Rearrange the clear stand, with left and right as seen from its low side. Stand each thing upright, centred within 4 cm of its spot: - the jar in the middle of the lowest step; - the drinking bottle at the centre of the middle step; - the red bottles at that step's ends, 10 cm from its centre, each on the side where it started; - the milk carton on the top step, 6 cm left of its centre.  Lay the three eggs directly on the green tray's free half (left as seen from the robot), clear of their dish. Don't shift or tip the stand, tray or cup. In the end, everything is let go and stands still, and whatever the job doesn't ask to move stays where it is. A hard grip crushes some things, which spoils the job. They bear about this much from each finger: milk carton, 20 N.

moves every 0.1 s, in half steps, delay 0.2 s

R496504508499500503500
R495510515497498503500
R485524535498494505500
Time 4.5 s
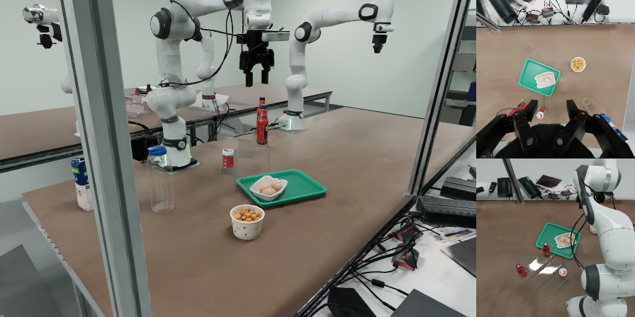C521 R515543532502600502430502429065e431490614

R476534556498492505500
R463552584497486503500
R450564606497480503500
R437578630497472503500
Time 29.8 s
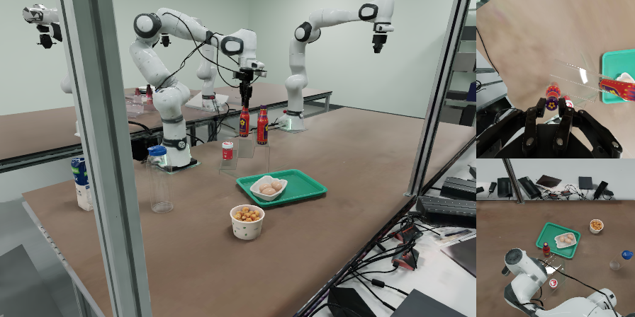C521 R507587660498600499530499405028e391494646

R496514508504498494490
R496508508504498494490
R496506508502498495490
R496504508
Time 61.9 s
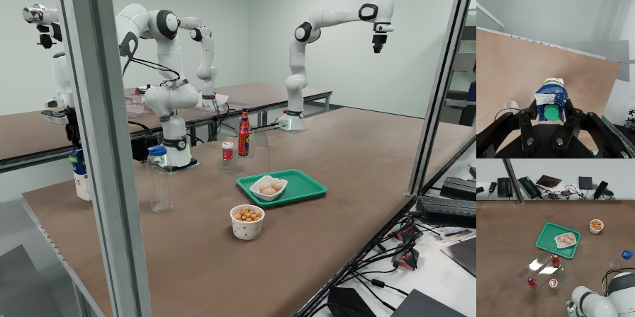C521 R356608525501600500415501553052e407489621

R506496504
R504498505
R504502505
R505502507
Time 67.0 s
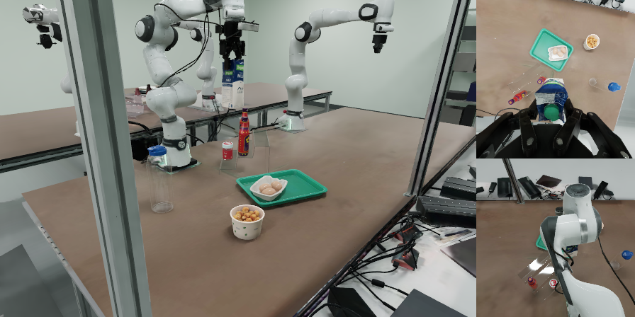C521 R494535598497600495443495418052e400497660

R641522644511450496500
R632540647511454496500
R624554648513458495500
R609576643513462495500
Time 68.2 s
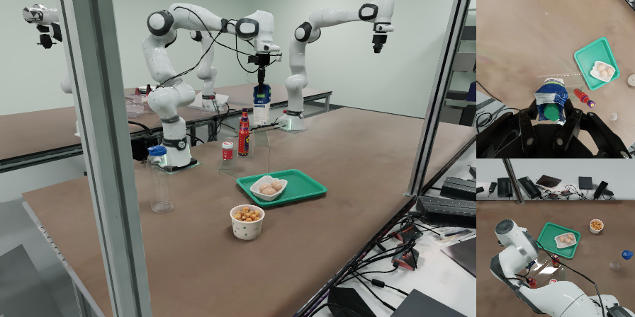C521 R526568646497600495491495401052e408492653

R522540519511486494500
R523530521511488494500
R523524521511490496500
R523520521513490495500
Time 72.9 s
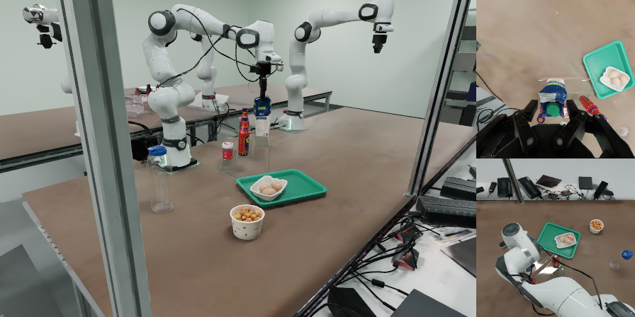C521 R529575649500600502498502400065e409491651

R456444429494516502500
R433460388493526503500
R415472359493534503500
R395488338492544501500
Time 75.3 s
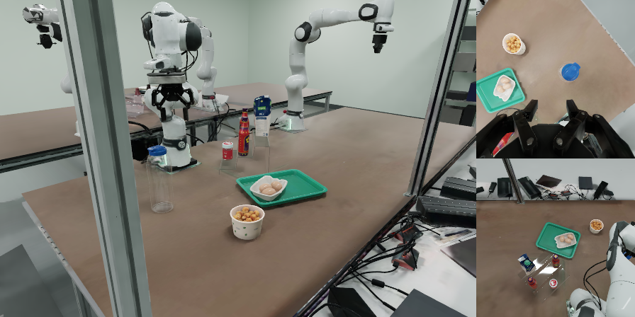C521 R438578535503600500400503499065e411492652

R457574454503518507500
R480562475500512506500
R489550489498508507500
R494532502496506506500
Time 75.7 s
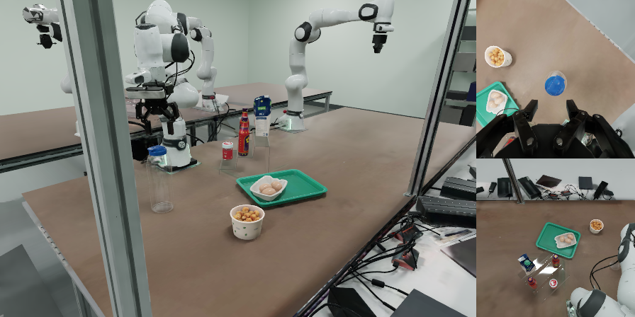C521 R428588525503600502401502511065e414489641

R498518511494506507500
R499510513493504505500
R498504511494504507500
R498502511494504507500
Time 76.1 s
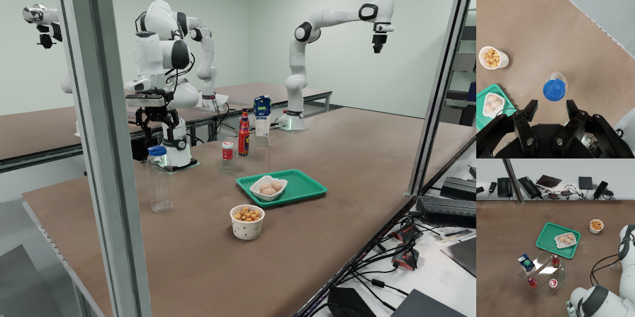C521 R428592524502600503401502512065e414488637

R498502511494504507500
R495502510496504506500
R495502510496504506500
R495502510496504506500
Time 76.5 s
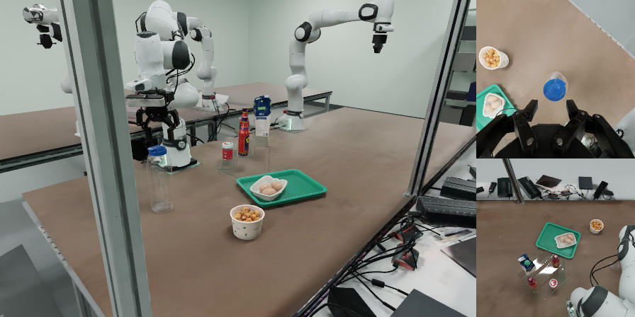C521 R428593524502600502401502512065e414488638

R495502510496504506500
R495502510496504506500
R495502510496504506500
R497502510495504504500
R498500507
R498500505
hold
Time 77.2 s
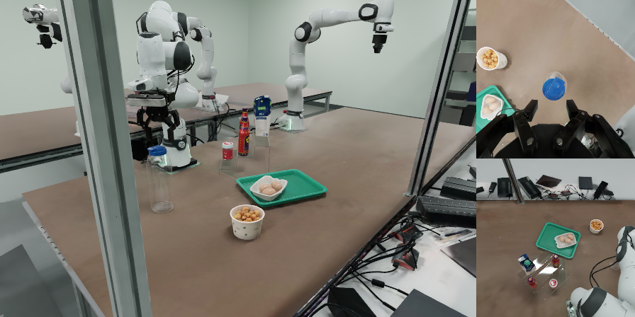C521 R428593525500600501401500514065e414489639

hold
hold
R497502497
hold
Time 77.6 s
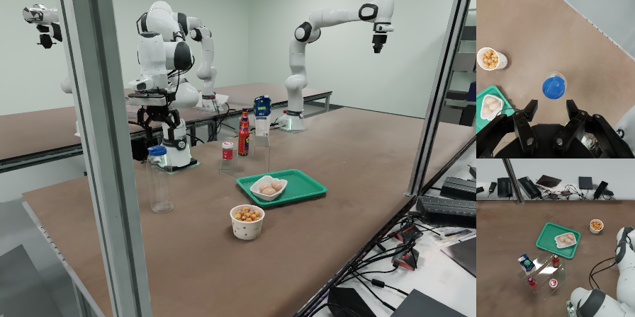C521 R428593526500600500401500514065e414489641

hold
R497510499
R496520500
R496538500
R496552500
R495552493
R495550487
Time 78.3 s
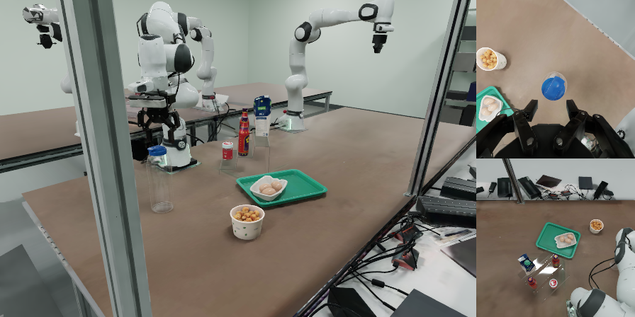C521 R427595526500600499401500514065e414489640

R491536471
R491524459
R490514455
R491506452
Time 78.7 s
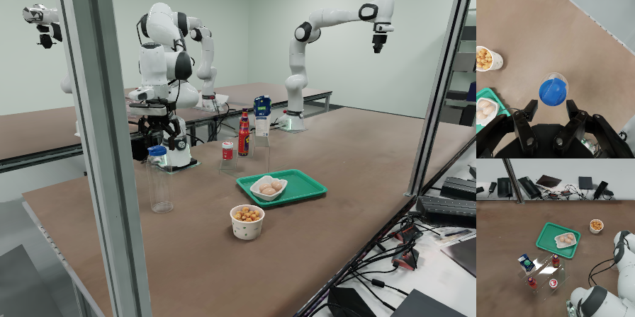C521 R427602525500600499401500515065e415488637

R492500460
R493500469
R493500477
R494500483
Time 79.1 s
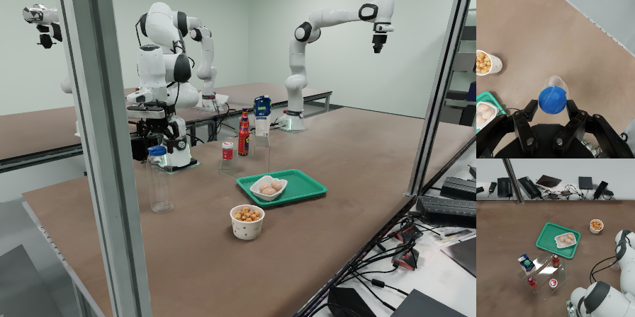C521 R427603521500600499401500515065e415488633

R494500485
R494500485
R494500485
R494500485
R495500487
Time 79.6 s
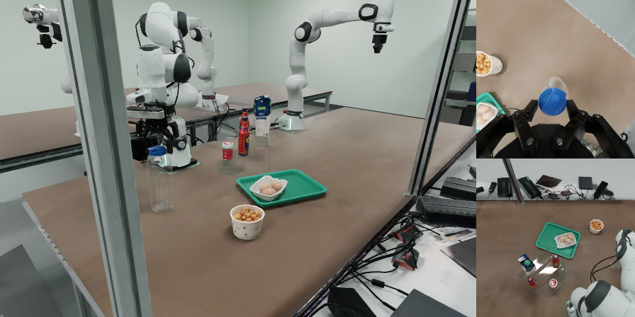C521 R427603520500600499401500516065e415488632

R497502493
hold
R501500504
R503498507
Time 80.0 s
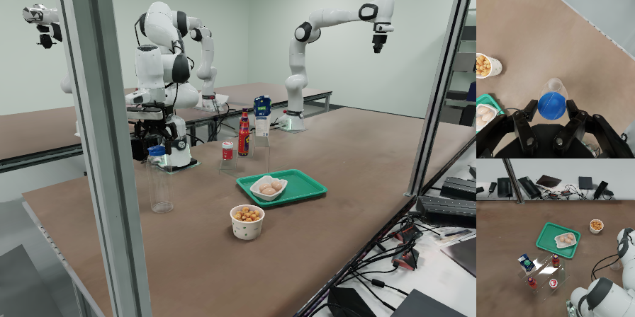C521 R426603518500600499401500515065e416488630

R503496507
R503496507
R503496507
R503498507
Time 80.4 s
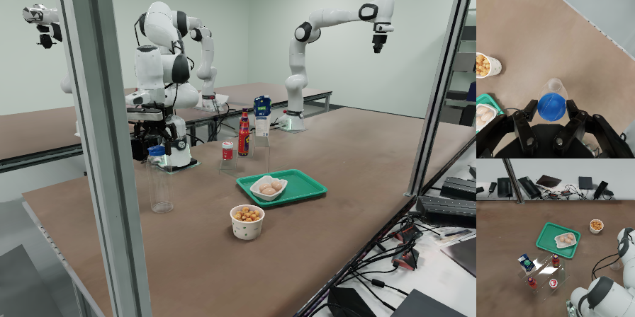C521 R426603518500600500401500515065e416488629

R503498507
R503498507
R503498507
R503498507
R502498506
R502496506
R503496503
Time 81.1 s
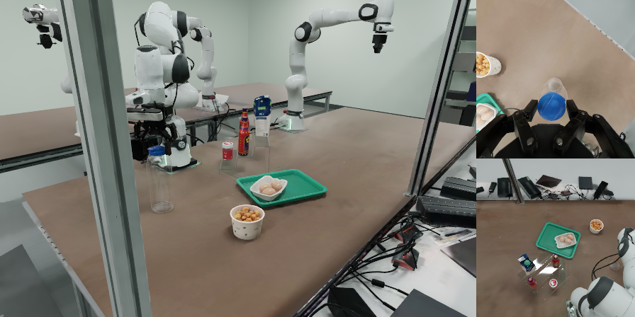C521 R426603518499600500401499514065e416488629

R503496503
R503496503499500498460
R503496503499500498460
R503496503499500498460
R503498503499500498460
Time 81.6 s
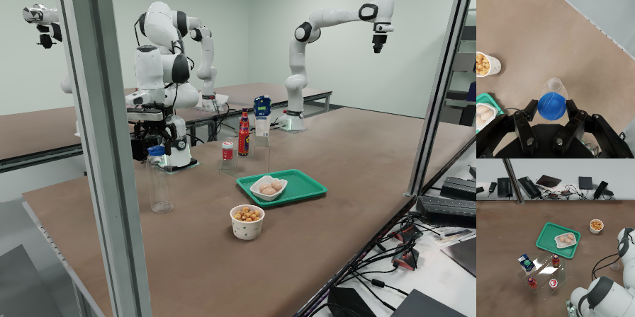C521 R426603518499600500401499514063e416488629

R503498503499500498460
R503498503
R503498503
R503498503
R503498503
R503488507
R502480510
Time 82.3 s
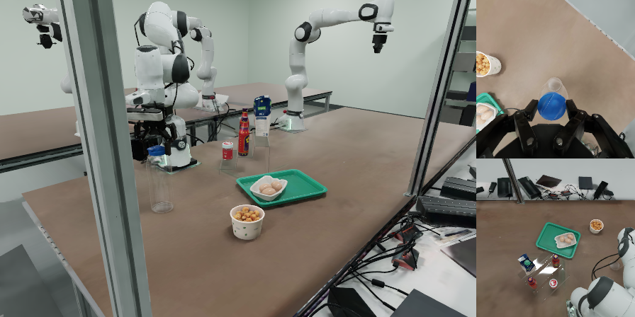C521 R426603518500600500401500514063e416488629

R502456510500498500490
R503438509
R521408516498490501490
R538386522498484501490
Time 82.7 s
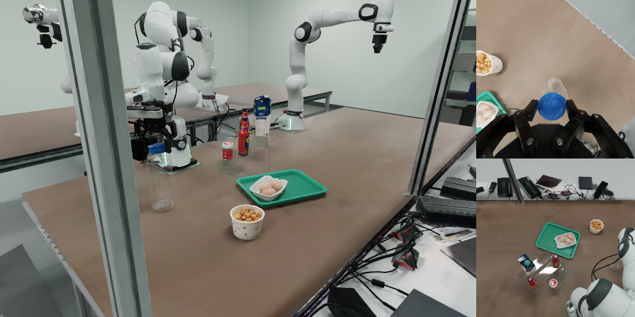C521 R426600520500600501401500514063e415488632

R566370546498476501490
R584364565498472501490
R598368585498466501490
R600374597496462501490
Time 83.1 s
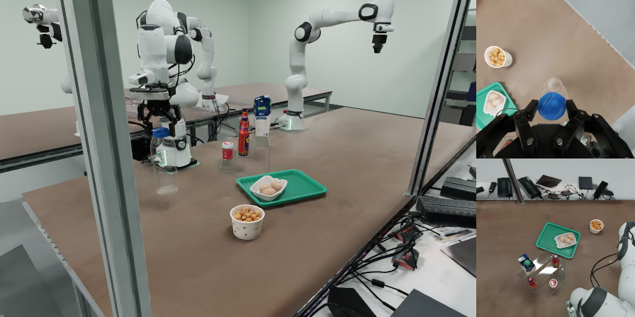C521 R431585524501600501400500506063e414489640

R602384607496460501490
R599390610496458501490
R596396614496454501490
R596398614498452501490
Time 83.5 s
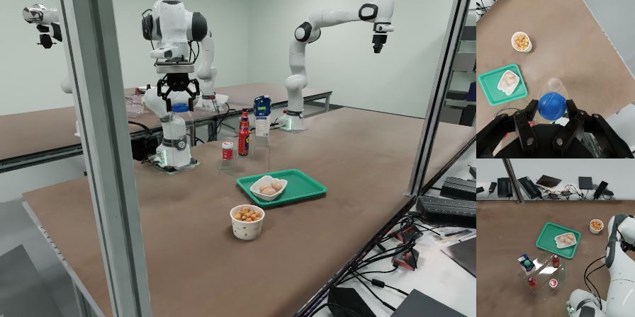C521 R447566540501600501401501486063e410492653

R595402616498452501490
R595404616498450501490
R595406618497450503490
R595408618497448503490
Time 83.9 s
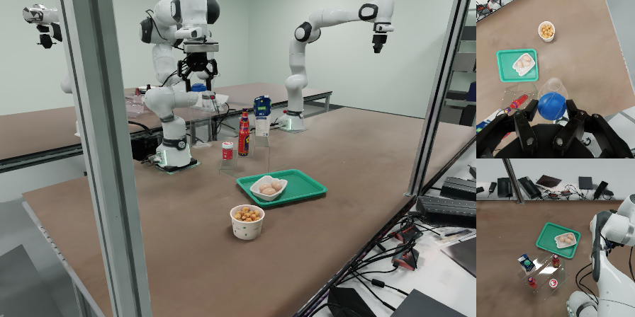C521 R462551559501600501408501461063e404496661

R594410621497448503490
R594412621498446501490
R595416623498448501490
R595420625498448501490
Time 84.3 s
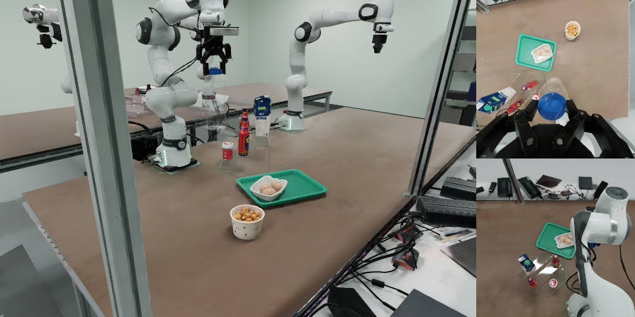C521 R476537581501600501423501437063e400498663

R596428631499448503490
R599436634499448503490
R595456629499452503490
R591474624500456504490
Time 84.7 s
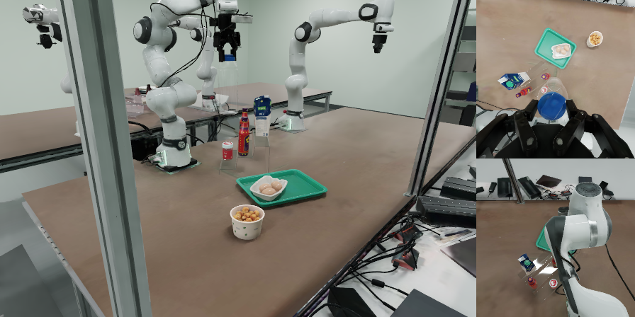C521 R489526603501600500444501417063e397498662

R577506604501462504490
R567530588501468504490
R553566563501470502490
R550596548500470500490
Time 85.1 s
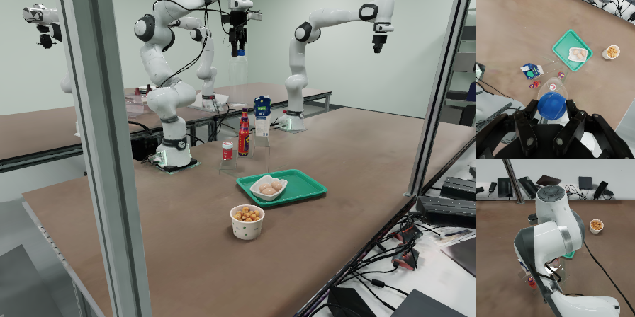C521 R499524625500600500465500406063e397497660

R542638527499468498490
R535672513499468496490
R526680501496470495490
R521676492496474495490
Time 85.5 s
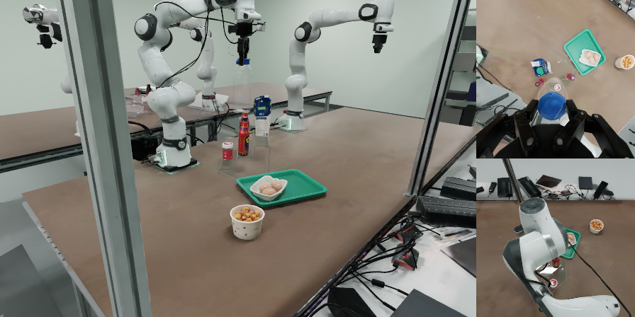C521 R504536635498600501483501402063e396497659

R515650488495480493490
R512626487495484493490
R510600488495490493490
R510580488495492493490
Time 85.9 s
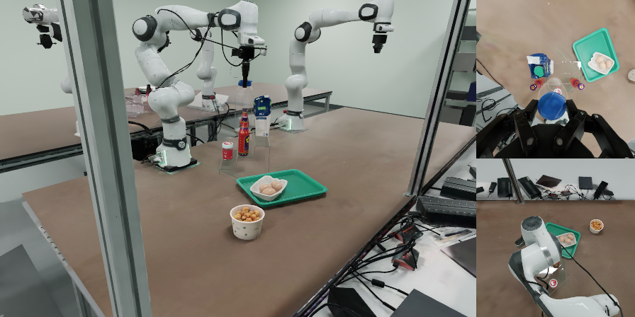C521 R506560636497600502497502400063e392498658

R511562489495494491490
R511550489495496491490
R511540489495498493490
R511534489495500493490
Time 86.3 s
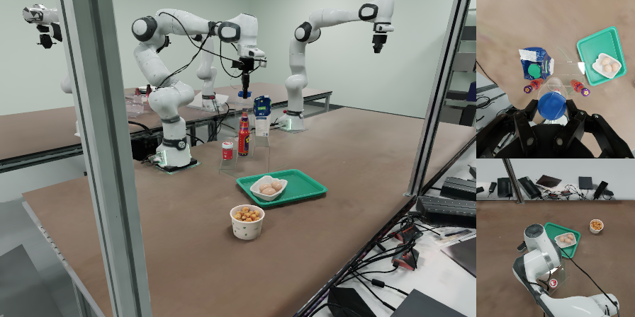C521 R506572636497600502503502400063e391499658

R513528489495502493490
R514526491495502493490
R514522491495502493490
R514522491495502493490
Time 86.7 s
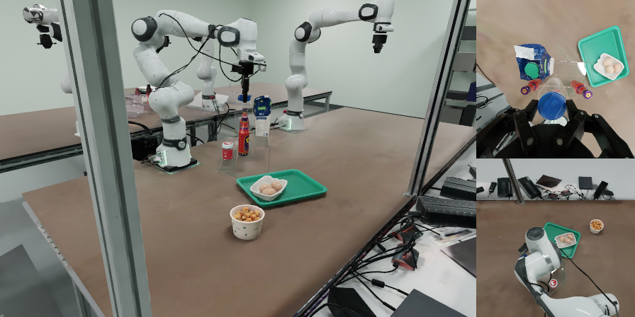C521 R506576636497600502504502400063e391499658

R514518491495502493490
R514516491495502493490
R508514488495502493490
R503510486495502493490
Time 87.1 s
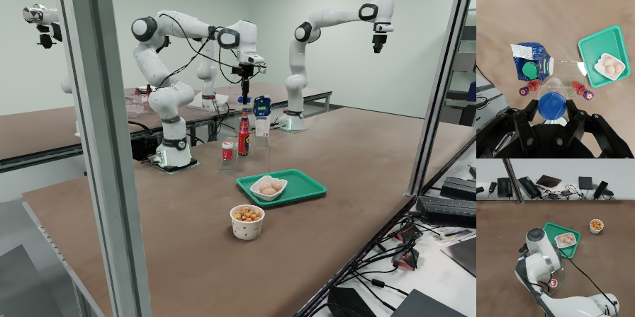C521 R506578636497600502504502400063e390499658

R503508486495502493490
R506506487495502493490
R508506488495502493490
R509506490496502495490
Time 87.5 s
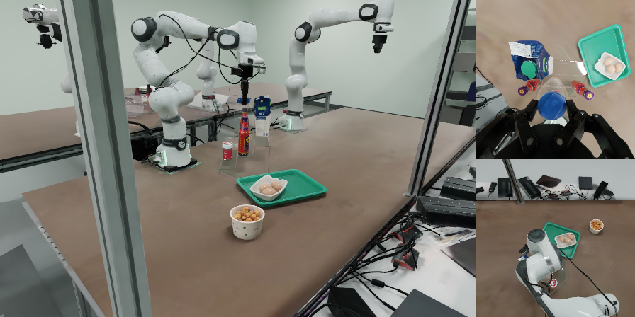C521 R505579635497600502504502400063e390499659

R511506489496502495490
R511506489496502495490
R511506489496502495490
R511506489496502495490
R511506489496502495490
R509506490496502495490
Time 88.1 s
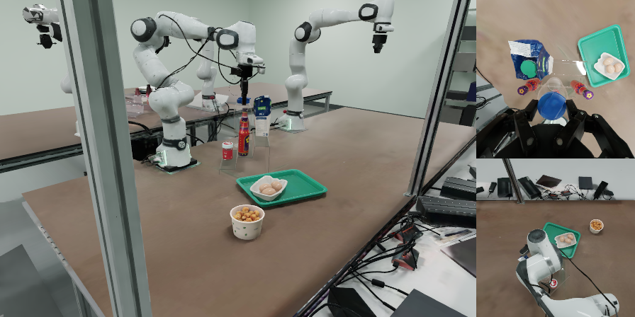C521 R505579635498600501504501400063e389500659

R506504493
R502502495
hold
hold
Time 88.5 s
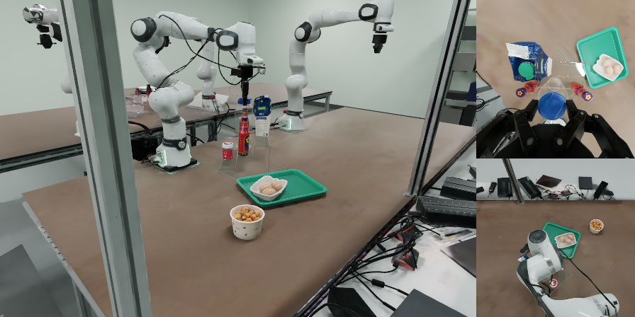C521 R506579634499600501504501400063e389500659

hold
hold
hold
hold
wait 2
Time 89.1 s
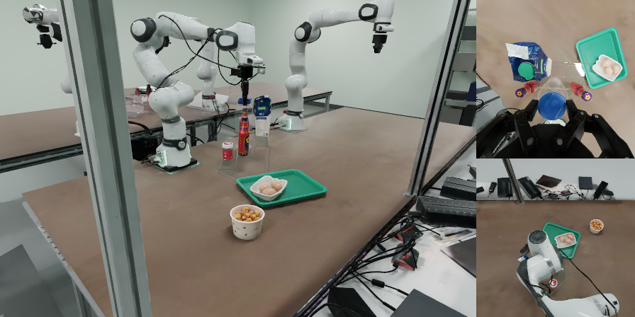C521 R506579634500600500504500400063e389500659

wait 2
R501506497
R501512497
R499510498500502500514
R500508500
R500504500
R500504500
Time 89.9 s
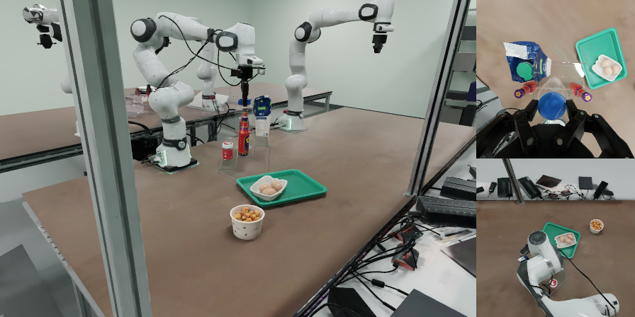C521 R506580634500600499504499400063e389500660

hold
hold
hold
hold
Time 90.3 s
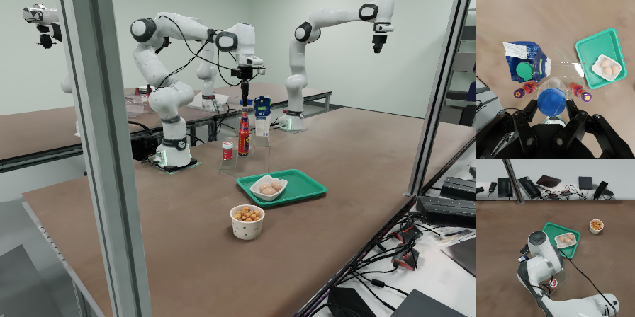C521 R506580634500600499503499400065e389500660

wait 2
R493500503
R484498502
R477480502
R471464502
R472430500
R478402499
R493396486501500504500
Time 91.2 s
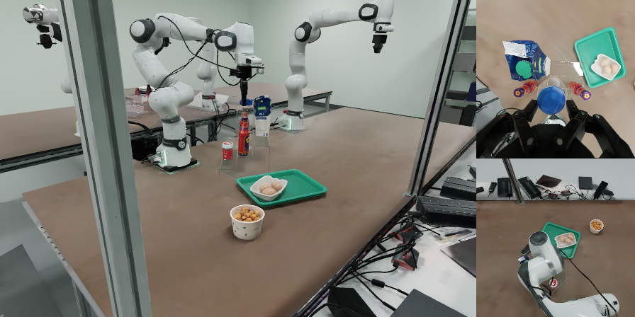C521 R505579633501600499502499400065e387501660

R503400469
R519430437500504506500
R531456412501504508500
R549490379503506509500
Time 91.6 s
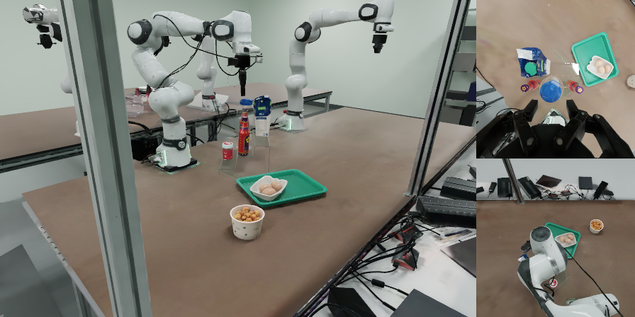C521 R504566631503600499501499400065e386502661

R563514355505506509500
R579538338505508507500
R585554332505508507500
R587568333505508507500
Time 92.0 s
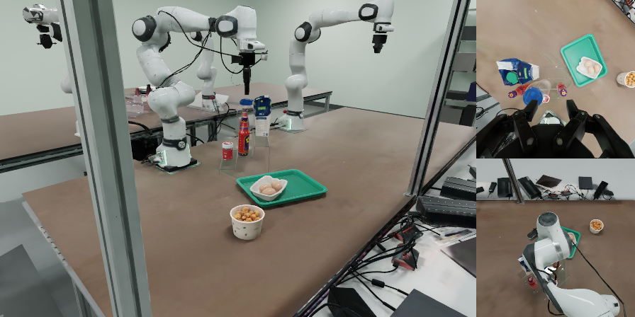C521 R510565615503600498494498400065e396497657

R587576337505510507500
R586586342504510505500
R585594345504512505500
R582610354504512505500
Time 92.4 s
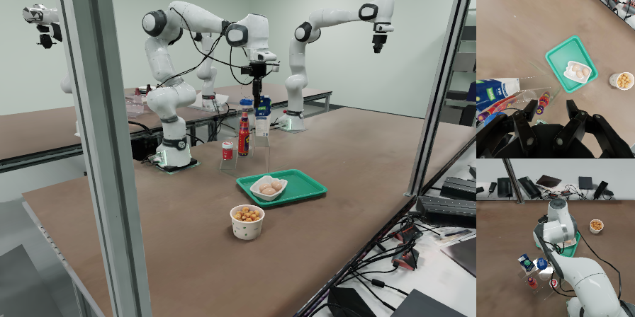C521 R521575591502600498485499401065e412490645

R580622359504514505500
R574640377504516505500
R567654388504516505500
R556672411502514506500
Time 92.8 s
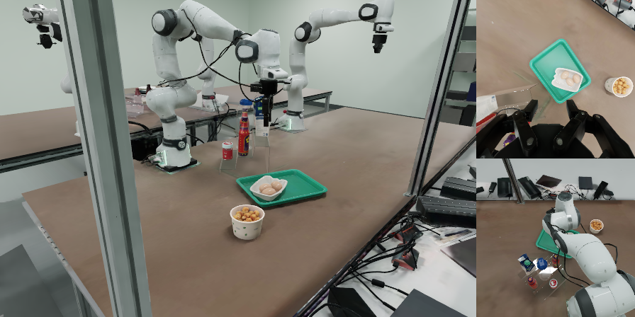C521 R531591569502600499478499402065e428489628

R549684426502514506500
R539686443502512506500
R533682451503510507500
R523660466503506507500
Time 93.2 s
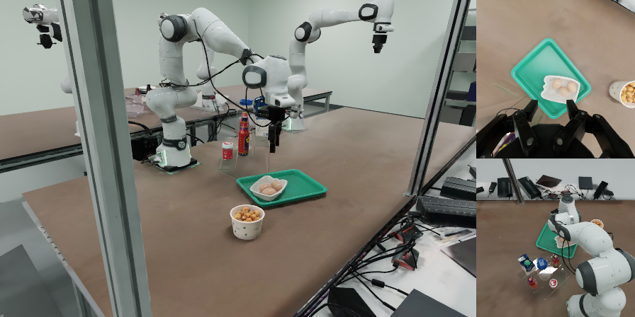C521 R537615556502600500470500405065e442494610

R519638478500504506500
R517602487
R514572493
R508542499
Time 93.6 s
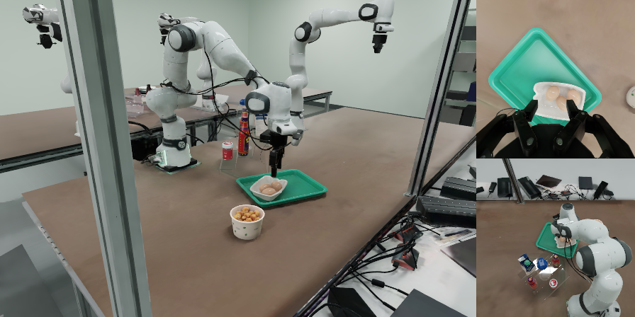C521 R539637552501600502465502406065e451501598

R504524505496498501500
R501514504
R497514503
R493514503498498505500
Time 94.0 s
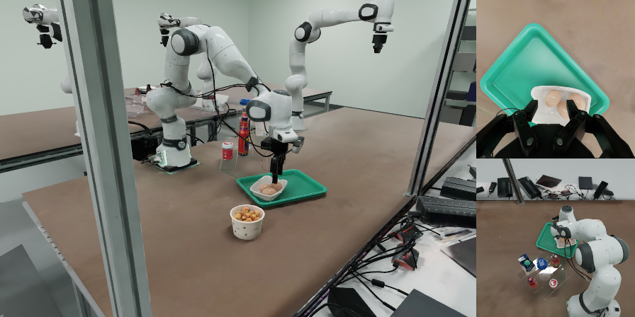C521 R541643552502600502464502407065e454504595

R491516503498498505500
R491516503498498505500
R491516503498498505500
R491516503498496505500
R491516503498496505500
R491514503498498505500
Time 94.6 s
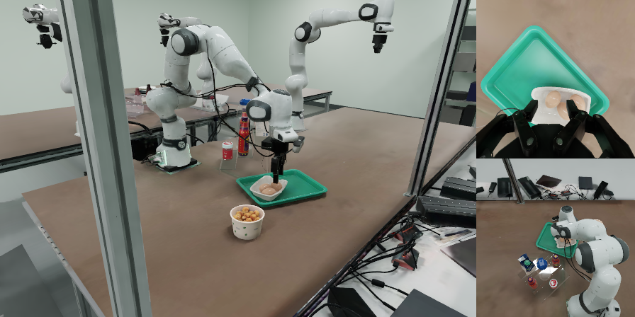C521 R541643552502600501464502407065e454504595

R493512503
R492512501
R494512500
R494512500
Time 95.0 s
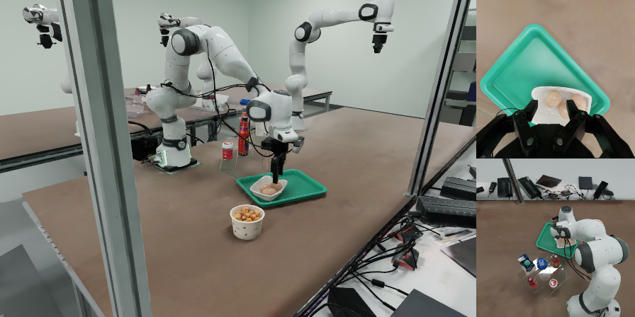C521 R541643553502600501464502407065e454504595

R494510502
R496508501
R496508500
R496508500
